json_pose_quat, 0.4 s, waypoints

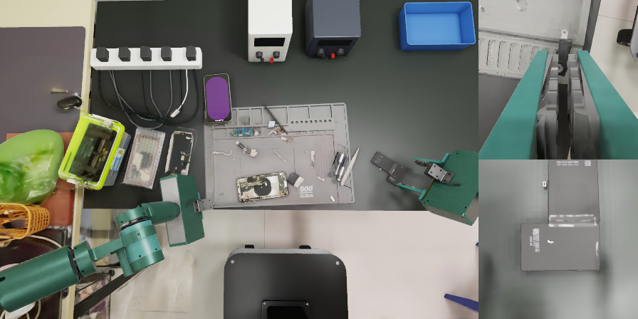R 482 -279 72, 27 39 -88, 82 -57 0, 71. L 401 255 40, 5 -28 -96, -98 -19 1, 5. Camera 421 140 814, 13 3 -99, 1 -100 -3
{"right": {"position": [0.482, -0.279, 0.072], "rotation": [0.113, -0.859, -0.451, -0.214], "gripper": 0.071}, "left": {"position": [0.401, 0.255, 0.040], "rotation": [0.095, 0.763, -0.630, 0.110], "gripper": 0.005}}

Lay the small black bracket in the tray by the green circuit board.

{"right": {"position": [0.478, -0.280, 0.069], "rotation": [0.114, -0.860, -0.450, -0.211], "gripper": 0.072}, "left": {"position": [0.439, 0.247, 0.039], "rotation": [0.080, 0.805, -0.574, 0.127], "gripper": 0.000}}
